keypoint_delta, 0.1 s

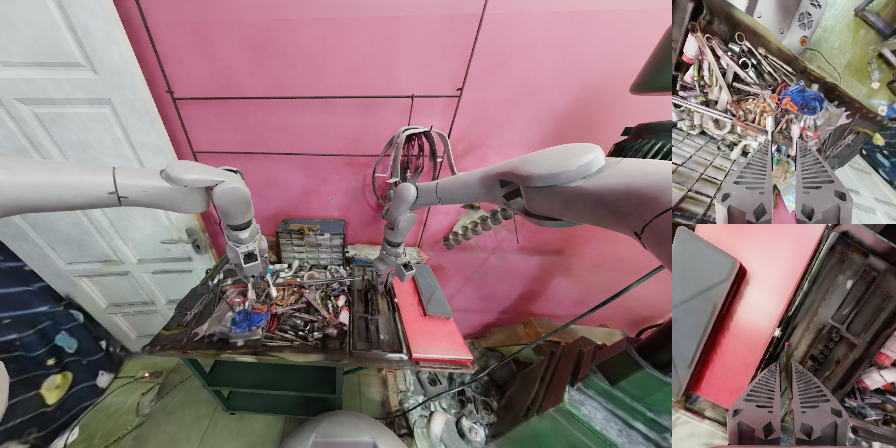R 185 594 517, 0 100 9, -91 4 -41, 19. L -263 458 448, -13 97 22, -87 0 -50, 42. Base. Camera 649, 0 50 86, 100 0 0

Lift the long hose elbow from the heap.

R501491497520499507481500490 L500500500504500502496500498 B500500500
